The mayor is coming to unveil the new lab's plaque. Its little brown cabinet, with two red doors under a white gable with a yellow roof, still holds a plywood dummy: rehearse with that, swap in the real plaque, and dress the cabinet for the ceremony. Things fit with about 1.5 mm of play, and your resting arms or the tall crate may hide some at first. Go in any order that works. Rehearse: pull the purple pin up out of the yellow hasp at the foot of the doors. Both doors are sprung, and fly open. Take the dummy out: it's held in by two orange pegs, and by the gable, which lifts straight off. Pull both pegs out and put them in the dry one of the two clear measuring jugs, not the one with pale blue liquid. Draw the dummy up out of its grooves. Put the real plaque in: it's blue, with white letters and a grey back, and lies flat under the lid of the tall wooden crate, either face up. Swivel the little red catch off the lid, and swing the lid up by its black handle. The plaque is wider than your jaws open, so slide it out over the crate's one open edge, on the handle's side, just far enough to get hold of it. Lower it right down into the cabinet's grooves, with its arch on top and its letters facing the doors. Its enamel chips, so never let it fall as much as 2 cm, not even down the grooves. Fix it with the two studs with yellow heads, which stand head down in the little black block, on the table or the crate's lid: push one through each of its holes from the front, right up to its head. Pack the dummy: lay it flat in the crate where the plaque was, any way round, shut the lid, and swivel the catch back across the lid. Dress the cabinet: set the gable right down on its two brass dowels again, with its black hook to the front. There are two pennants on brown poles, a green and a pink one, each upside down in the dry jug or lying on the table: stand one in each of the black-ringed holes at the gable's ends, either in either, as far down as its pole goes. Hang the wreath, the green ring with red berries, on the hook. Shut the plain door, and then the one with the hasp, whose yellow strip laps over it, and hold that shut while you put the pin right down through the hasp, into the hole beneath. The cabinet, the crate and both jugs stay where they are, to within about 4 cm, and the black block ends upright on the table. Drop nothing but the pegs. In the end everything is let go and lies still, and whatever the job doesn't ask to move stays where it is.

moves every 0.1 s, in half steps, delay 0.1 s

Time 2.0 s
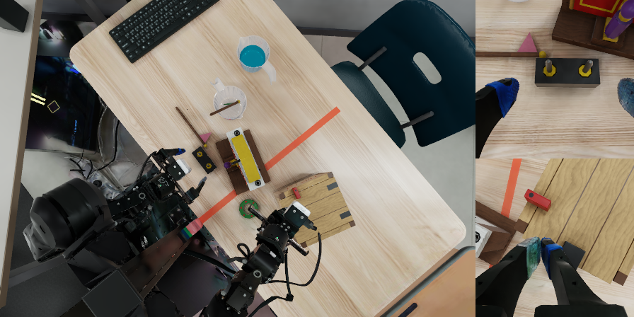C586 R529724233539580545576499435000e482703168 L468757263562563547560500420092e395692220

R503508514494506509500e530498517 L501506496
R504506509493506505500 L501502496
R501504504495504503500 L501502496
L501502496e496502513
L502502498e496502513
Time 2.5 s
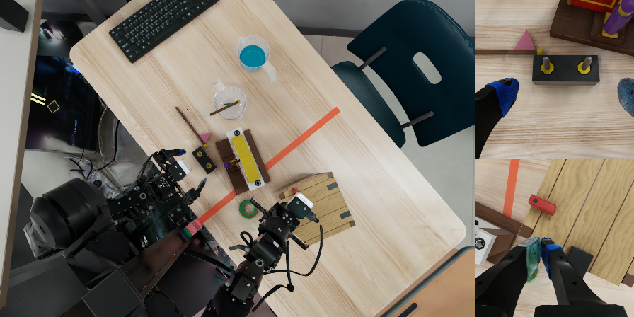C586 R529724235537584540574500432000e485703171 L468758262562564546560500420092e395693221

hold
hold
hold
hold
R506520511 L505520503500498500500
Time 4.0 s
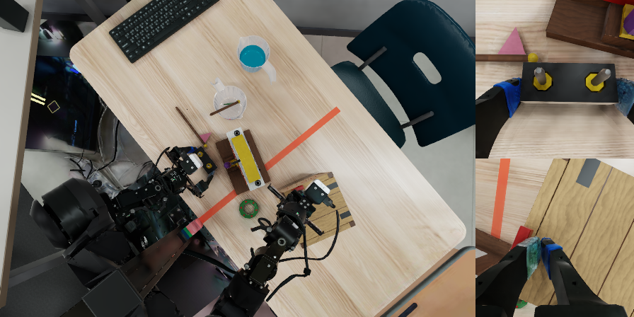C586 R540731243537584539573499431000e493701178 L474768267562563547561500420080e403699229

R499500506
R500478498 L500476500
R501458494 L498450500
R485440499500488498540e528488488 L509450484496510501490
R467438500495480495540e532486487 L518466466492518502490
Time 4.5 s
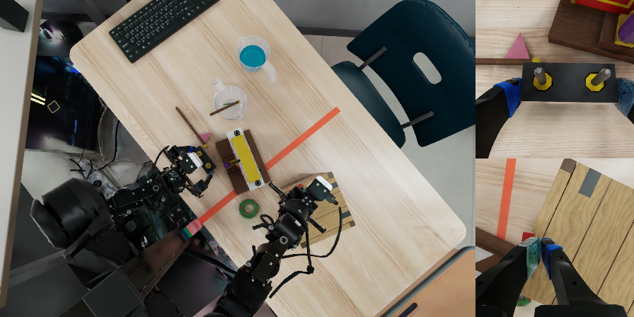C586 R539726244535585539574500433006e495700179 L473764266561565545560500420080e400698229

R476460503497484495540 L515480473494514499490
R469466506495478497531 L521490463492520500490e493498518
R453462501489470498517 L526498448489528504490
R469466506497478496506 L525496462492522502490
R483480495496478493500 L532488465496522499490
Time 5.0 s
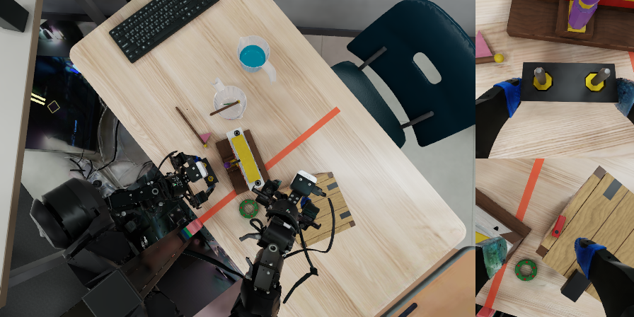C586 R530715245529586541586495449061e504696176 L476762256564572528545494411080e398697232

R465488497495468497500e527478480 L535490452494530501490
R463494497497460496500e529474470 L547484438494536501490
R475500495501462496500 L547480440498538500490
R487504494500478498500 L534482465499522496490
R485510495502480502500 L531484463500522498490
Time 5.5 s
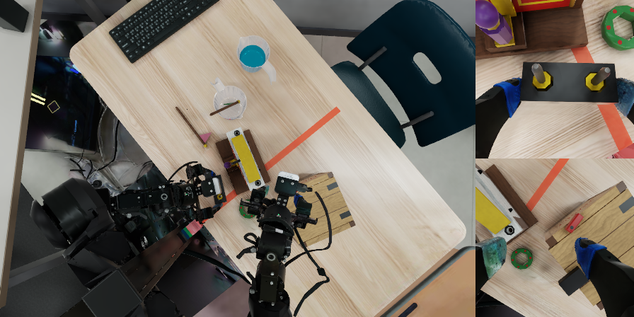C586 R523714244519587546596492474062e510690170 L484761243565575507521491403080e401699235

R479514496505470505500e515478462 L537484448500530500490
R484512493503478504500e520474467 L537480458501524496490
R484504501505480503500 L536480456501522494490
R466500515508472511500 L538484444499528496490
R475502509504480509500 L535486448497524496490
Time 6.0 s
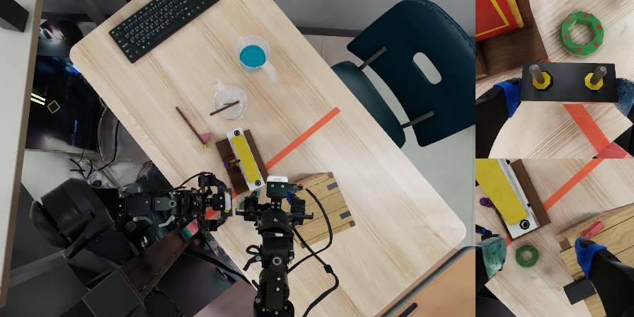C586 R516716245502584553600498499062e513687166 L491759231564577492497492400080e406702237

R477506517503480505500 L533488451499524494490
R465508529505472505500e512494518 L535492442500528492490
R468506525505476505500e511492514 L529492449498524492490
R478514525504476501500 L531492449498524490490
R474524532504468499500 L537496442500530488490
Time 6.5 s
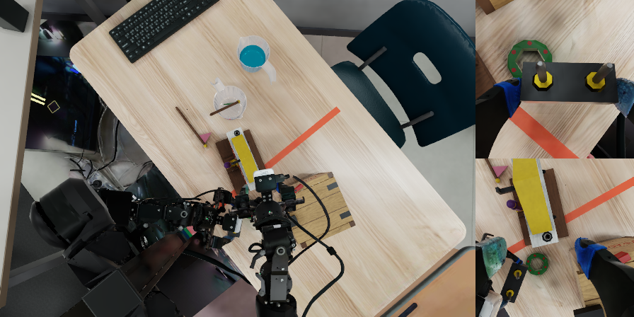C586 R510718250488583555598501520062e514687169 L497758219564574479476493403080e413704237

R480518522502478502500 L529494453498522490490
R489514514502486500500 L529494460498522488490
R489516516502482498500 L534498455499528486490
R486512513502486500500 L527496462500520488490
R497502505 L524496469500518488490
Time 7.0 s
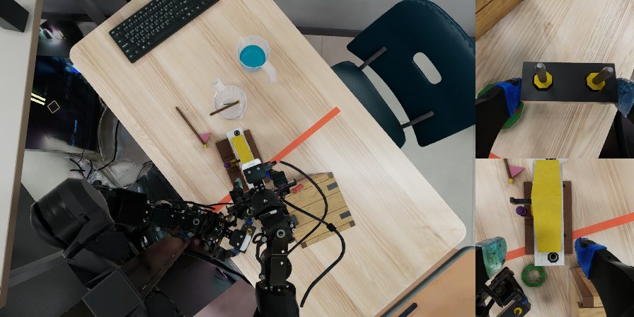C586 R505722255479582553593500536062e514688174 L503759209564569466457495410080e420706238

L524498467500520488490e536502517
L526498466500520490490e538502519
L518494478500514492490
L512502489501506494490
L509510492
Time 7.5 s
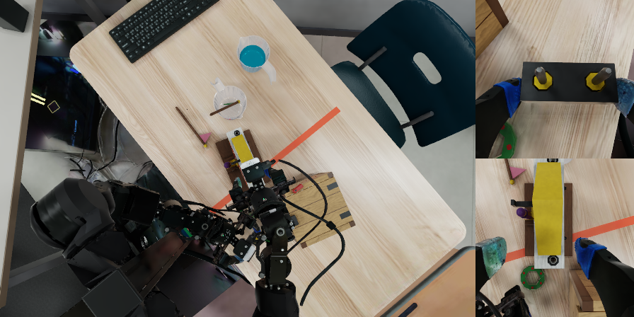C586 R505722255479582554593500537062e514688174 L507759203563565457444500417080e426706241

L507512493
L507508493
L509506492497502496490
Re508490498 L509506492e518498511
Re508490500 L509506494499502496490e519498513
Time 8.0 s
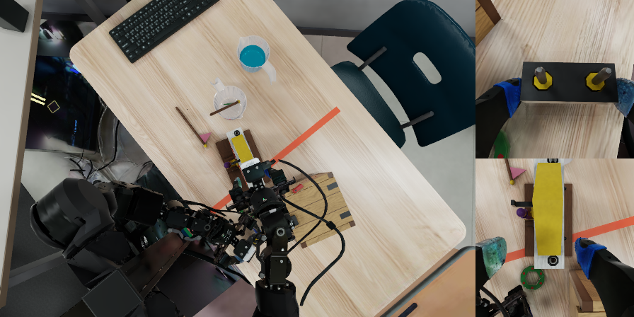C586 R505722255479582554593500537062e514688174 L507763201562565457444499417080e428706240

L505502497501504496490
L504498499
L505494497
L505494497
L505494497
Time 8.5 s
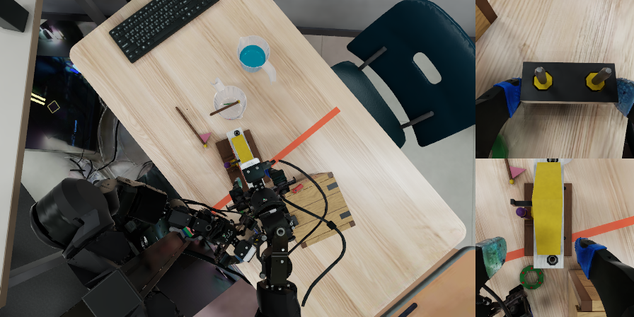C586 R505722255479582554593500537062e515687174 L507765201562565456442500418080e430706242

L504494497
L504496497
L502496498
L502496498
hold
hold
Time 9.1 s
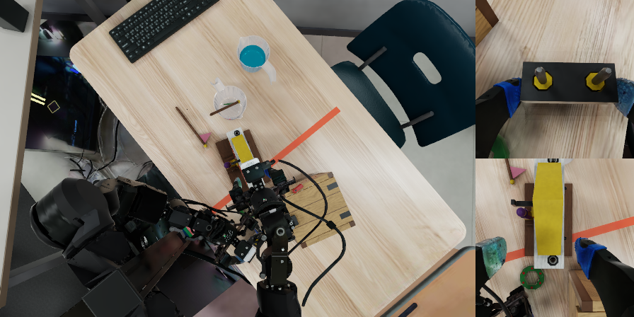C586 R505722255479582554593500537062e515687174 L508764201563564456442500418080e431706242

hold
L500508498
L500518498
L498526500
L499526504
L499516504
L498508502
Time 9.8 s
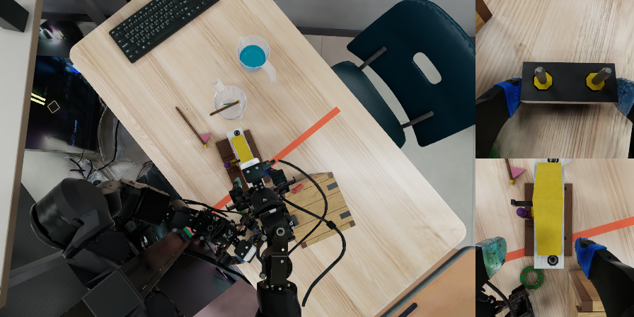C586 R505722255479582554593500537062e515687174 L508768200563564455442499418080e432706241

L500502502500500500514
L500502502500500500512
L498504502502500500509
L497506505
L496506503
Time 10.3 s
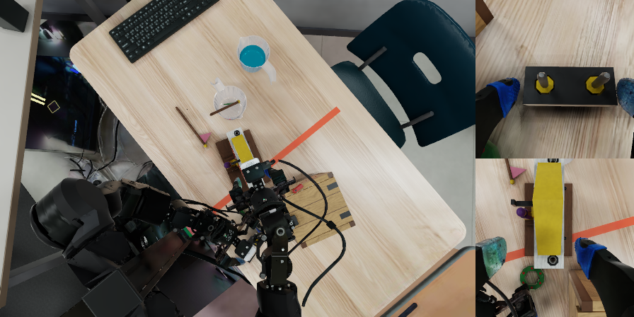C586 R505722255479582554593500537062e515687174 L509767200564563455442500418091e433706241

L496506501
L496504501
L487480509
L476458515
L468448525498494498460
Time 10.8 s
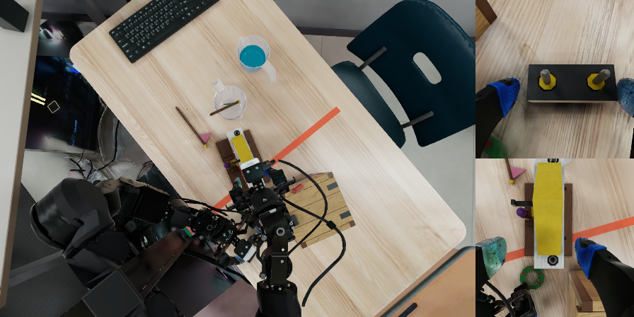C586 R505722255479582554593500537062e515687174 L507765202563564456442501419091e430706242

L464450534497490496460e438492537
L458464547498480492465e431488530
L456478554500474490484
L458490537497478495494
L462490542498478492500
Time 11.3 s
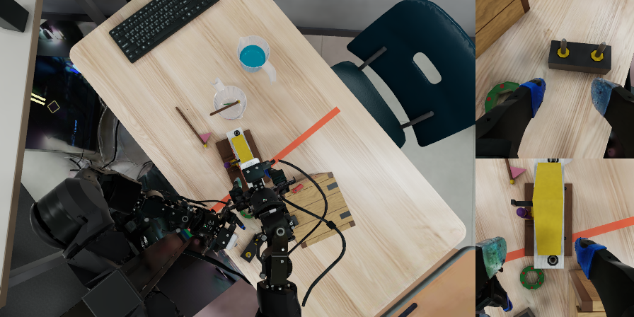C586 R505722255479582554593500537062e515687174 L498756212572560465454503411043e415703249

L460488553500472488500
L462496544501478494500
L464496546499478494500
L467488558497470486500
L470498545498478492500
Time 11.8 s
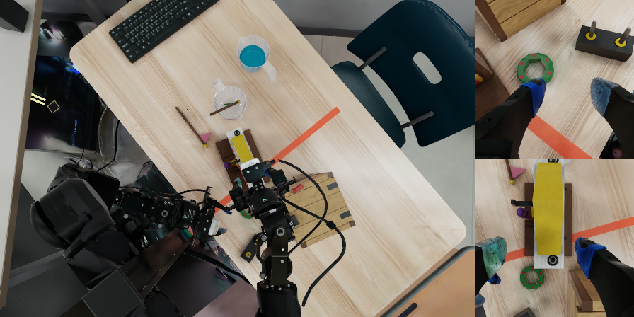C586 R505722255479582554593500537062e515687174 L491753223584551481474506403042e404699250

L474502542497478496500
L481496559496468491500
L483500571498462492500
L485506570499464494500
L492506571498464492500
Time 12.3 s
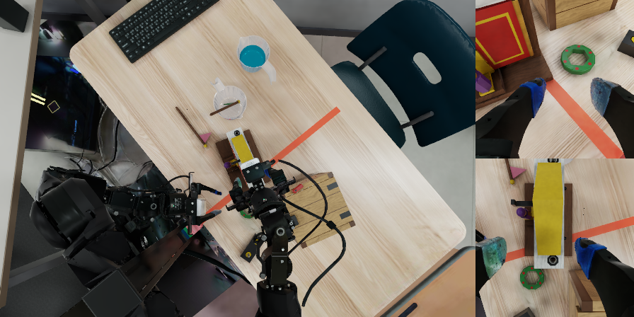C586 R505722255479582554593500537062e515687174 L486752237590544502501504400042e398696248

L492508565498466492500
L492508544499478496500
L491508535499482496500
L491506535499482494500
L491508535499482496500
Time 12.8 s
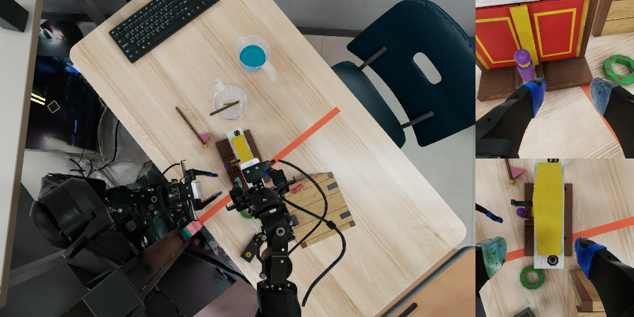C586 R505722255479582554593500537062e515687174 L485753249590538522523502403042e398697245

L492506530499486496500
L492506522500488498500
L494506520500490498500
L493504518500492498500
L494504520500492498500
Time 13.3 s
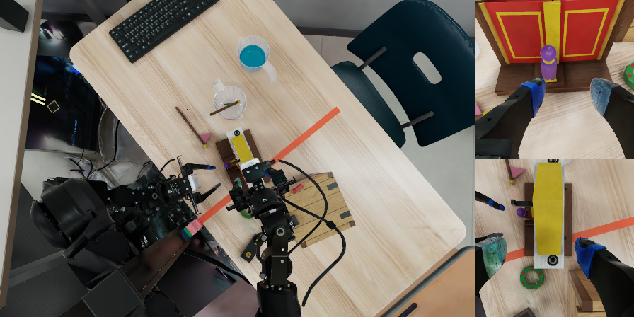C586 R505722255479582554593500537062e515687174 L484754255589535530532500405042e399698243

L494504520500490498500
L495504515500492498500
L496502511
L497502507
L499500506
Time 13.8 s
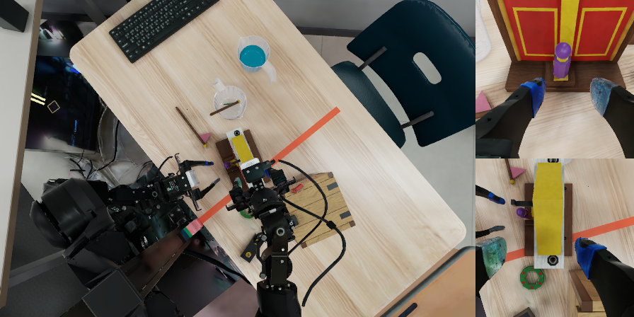C586 R505722255479582554593500537062e515687174 L483754258588534535537500407042e399698242

L499500504
L499500504
hold
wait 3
L518510511
L537522521
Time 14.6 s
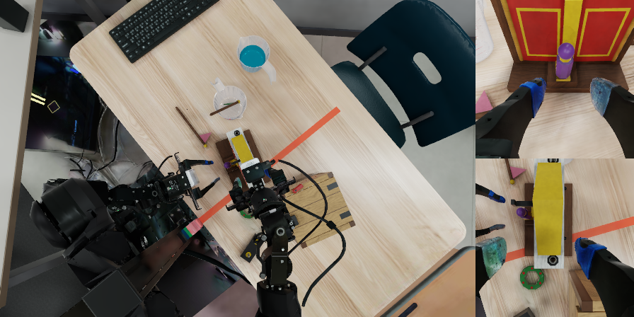C586 R505722255479582554593500537062e515687174 L483755259587534535537500407042e401699242

L546520526
L545516524
L529508513502500500460
L513502504502500500460
L502500498500500500473
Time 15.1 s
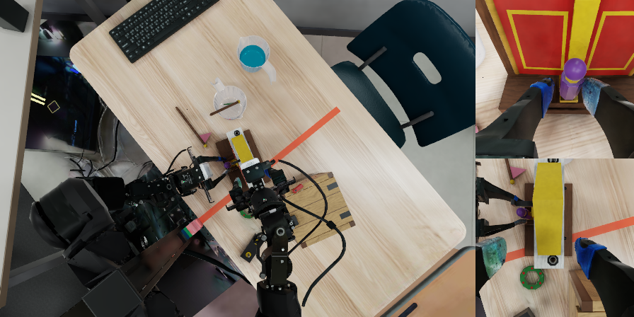C586 R505722255479582554593500537062e515687174 L491759263587533536538500407023e408702243

L500500500500500500483
L500500500500500500483
L500502498500500500483
L500482498
L500462500
L495448497
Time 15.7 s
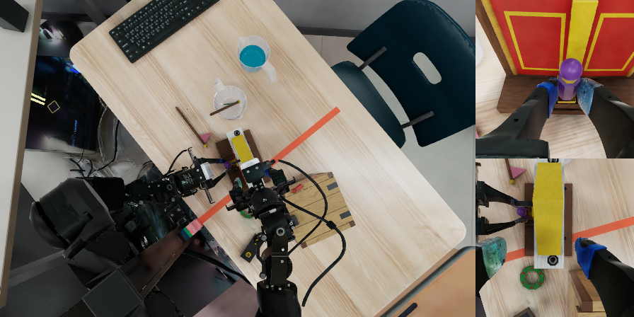C586 R505722255479582554593500537062e515687174 L491756262587535536538499408018e406701243

L491448494
L464468485
L440484477
L449498480
L454500483
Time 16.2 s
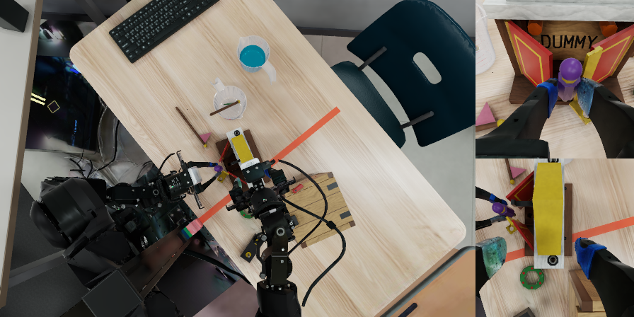C586 R505722255479582554593500537062e515687174 L484750259587534535538499407018e398697243

L449494482
L460500485
L483502495
L518498511
L538502519500500502490
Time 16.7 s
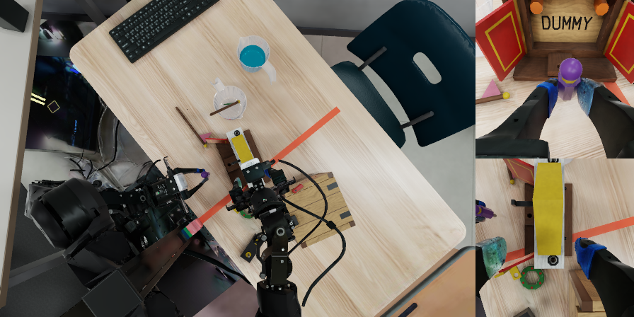C586 R505722255479582554593500537062e515687174 L477750256587534535538499407018e394695242

L549500523
L547498519500500500490
L538500515
L526500509
L521500504
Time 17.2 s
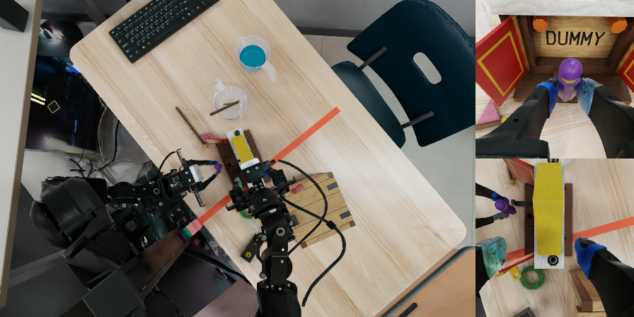C586 R505722255479582554593500537062e515687174 L486751261586536537540500408018e399698243

L519502502500502502490
L519500502
L519498504
L517500503
L517500503
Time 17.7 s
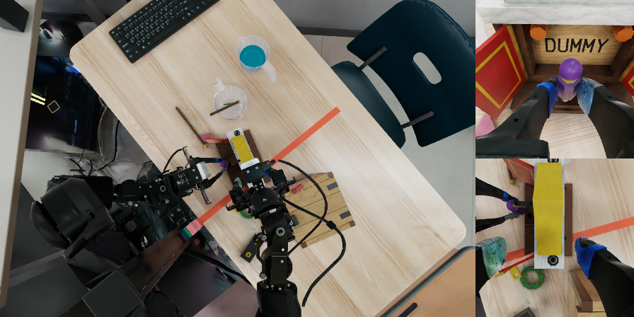C586 R505722255479582554593500537062e515687174 L489752263585537537540500408018e402699244

L515500501
L510498500
L505498497
L503500495
L501500496
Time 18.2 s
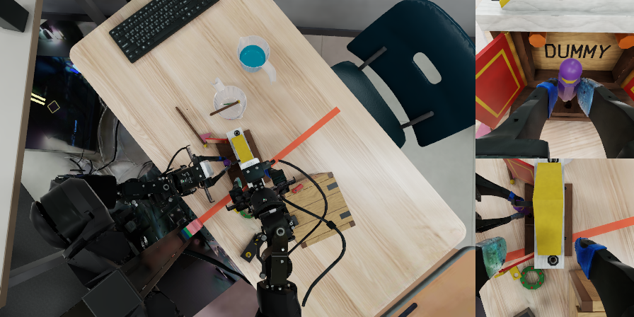C586 R505722255479582554593500537062e515687174 L491752264585537537539500408018e403700244

hold
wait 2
L504506497495502507490
L505512497493500514490
L508502498495500507490
L506502501
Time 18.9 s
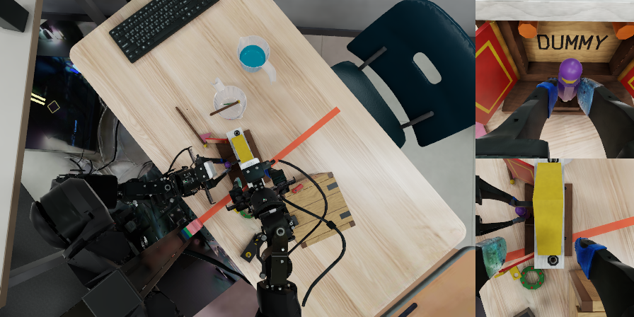C586 R505722255479582554593500537062e515687174 L492754262584543534538499407018e404700245

L502510502
L498514502
L500512500
L500514500
L500512500
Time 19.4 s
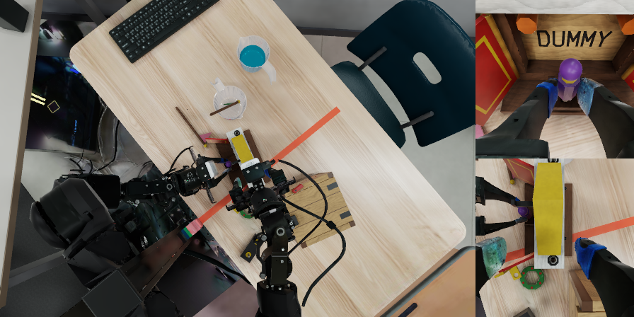C586 R505722255479582554593500537062e515687174 L492756263584543534538500408018e405701245

L500514500
L500514500
L500514500
L500514500
L502514500
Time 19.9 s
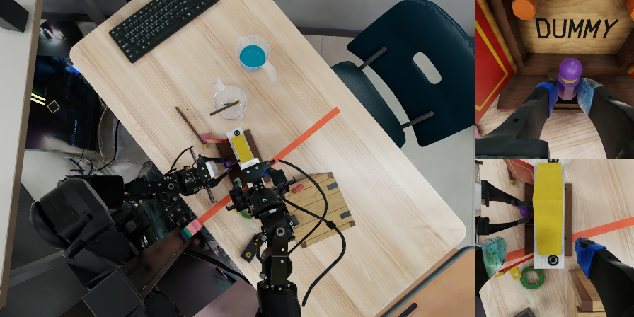C586 R505722255479582554593500537062e515687174 L492759263584543534538500408018e407702244

L500514500
L500500500500500500490
L500500500500500500490
hold
hold
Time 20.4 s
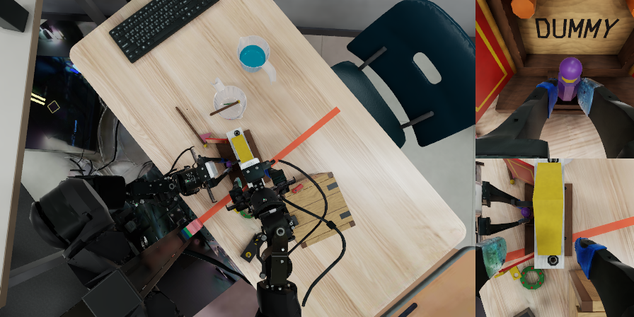C586 R505722255479582554593500537062e515687174 L492760263584541535538500408018e408702244

hold
hold
R500518508 L500502500500500500521
R502534518 L500502500500500500521
R496540519 L500500500500500500516
R491536516
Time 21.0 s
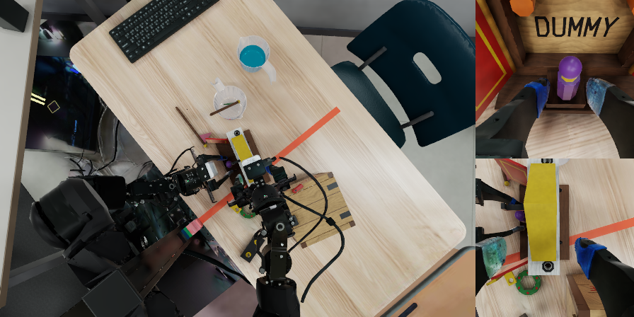C586 R506725258480581554593499536062e514687176 L492760263584541535538500408036e407702244

R489534516 L478488492
R489532516 L454476483
R491520508496498503460 L442466483509504502492
R494508501498498502460 L447460488517506505492
R498504500500500500460 L463452497527510505500
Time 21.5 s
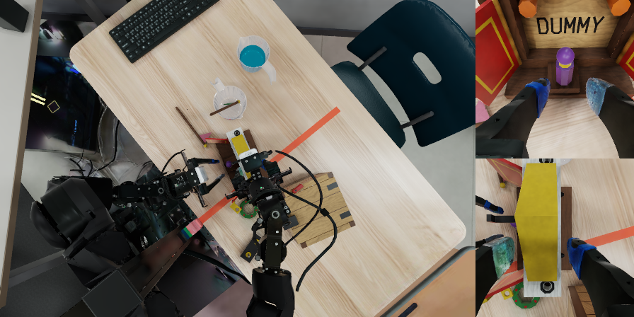C586 R505732261479582554593500537040e512689179 L486754260585539535536504407033e400699244

R498502500500500500469 L472452502533514504500
R498500500500498500469e511490502 L476456505535516503500
R498500500500498500469e511490502 L476464503534514506500
R498480500 L480470504534514506500e477480498
R498456500 L484474503534514506500e480484492
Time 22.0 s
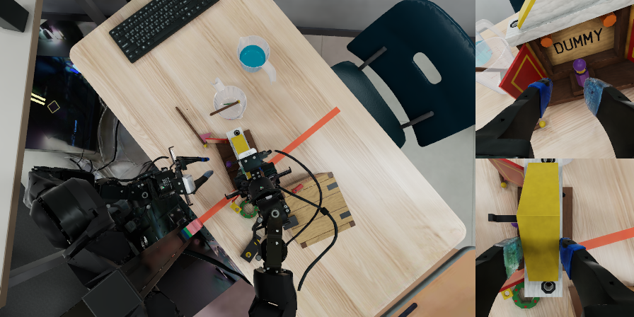C586 R504732261479582553593500537032e513688179 L480743261588531535524535409030e393692249

R500436502 L486480513536510505500
R501430504 L492480510536510505500
R499448476509504502490 L496488511532508506500
R496470448511508504490 L501490506527508505500e494500481
R495488432507510505490 L501494504524508506500e495502473
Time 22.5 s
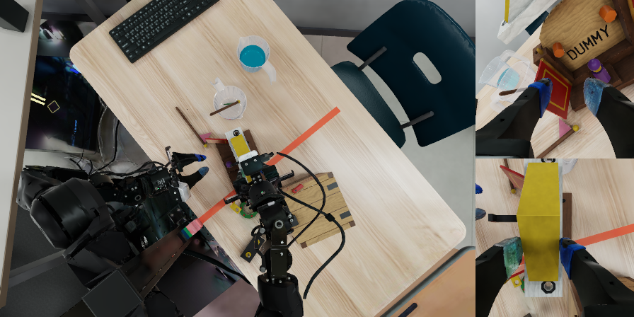C586 R504720257479581554593500536032e516685175 L478739263591525535513562423030e390690249

R489492437510510508490 L498498513522502506500
R493498436512510508490 L500500510522502506500
R496506429508512509490 L504500509522504506500
R495500454507508505490 L504498507515502503500e502506477
R500506457505510503490 L508498509517502503500e505510473
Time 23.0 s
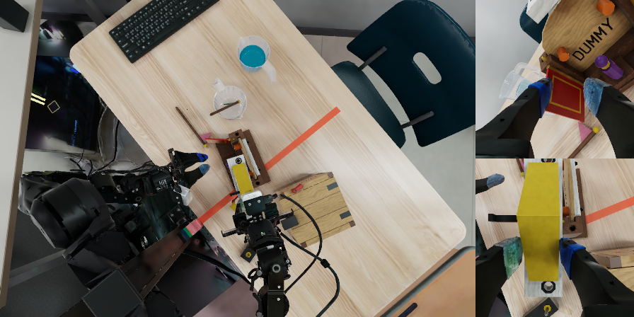C586 R503721239479577561596504527032e512681154 L479738264591523535505577436030e390691246

R500512449507512505490 L504504511522502506500
R504524430503516505490 L504508509522502508500
R501512455503510505490 L504504509515502503500
R504514458501512504490 L510502508516504501500
R509518451504516501490 L512504508523504504500e514514477
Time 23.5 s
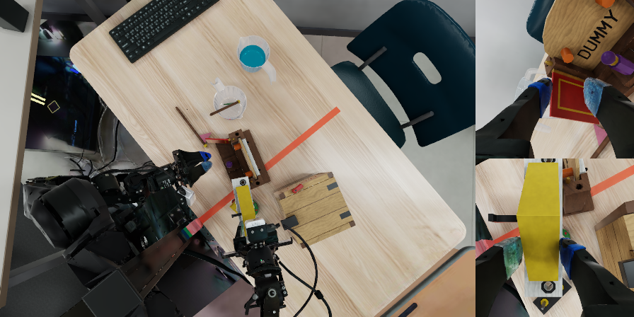C586 R504726226483574565598508517032e508672141 L481739266591521535500586449030e392693243

R509532433498518502490 L514506507523504504500e517516472
R506520456500512502490 L506506511513500504500
R508522458500516500490 L508508511515500503500
R510528447500522500490 L514508511523502502500
R509538433496522501490 L514510511523504504500
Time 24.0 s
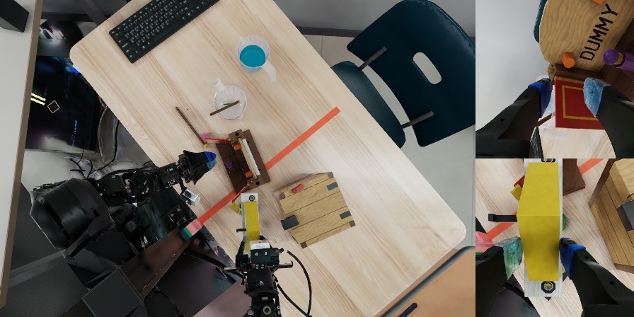C586 R506731214493573568600508502032e507663135 L484741266592518535495594465030e396696239

R509526453498514498490 L510508508515504503500
R511526455497516496490 L513508506516504501500e520512486
R516528448499524496490 L517512505523504502500e528516486
R515538434495526497490 L517514513525502501500
R520536435495528495490 L515512513523504502500
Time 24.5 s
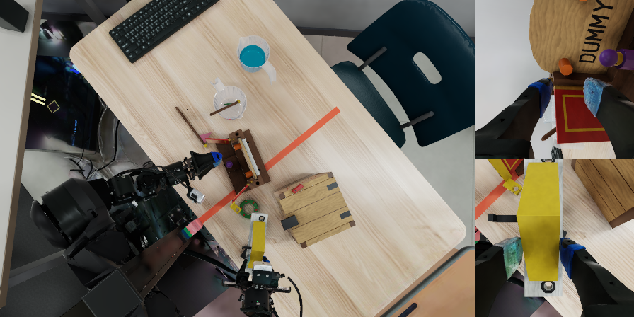C586 R509739201507574567599505484032e506658133 L488743267593513534492598484030e401699238

R524536438495530493490 L514512509519504502500
R520528449495526495490 L511508506515502501500
R523526453497528495490 L507504503
R533528449496532493490e480516490
R524522458495522495490e482514491
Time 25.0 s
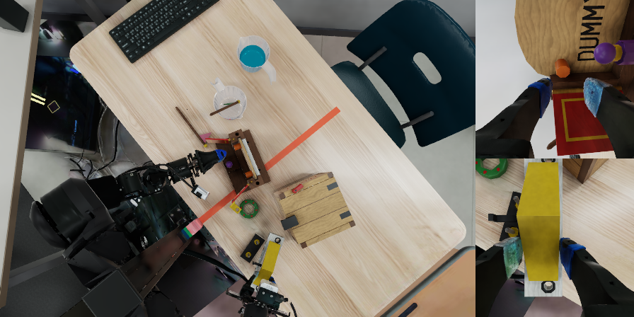C586 R515747187526576560592500460032e505659132 L490746270593511534490599496030e405702240

R540514467497524495490 Le497498515
R559512468499532494490 Le497498517
R549510472497524495490
R553502491496516501490
R560496504497514507490
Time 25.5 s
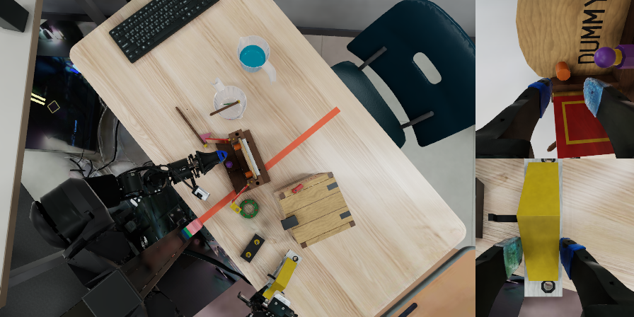C586 R523752177538579548581496441032e502661131 L491746269594510533491599496030e405701241

R565490508499512504490
R551492502499510504490
R541494502498508502490
R529502502
R521510504
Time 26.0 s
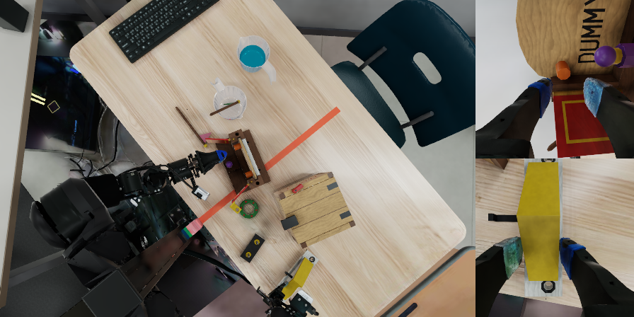C586 R534752178538582543576499435032e503662132 L490745269594510533491599496030e405701242

R513514504 Le499498515
R513510504502502500490 Le499498515
R513510504
R513510504500502500490
R511510504
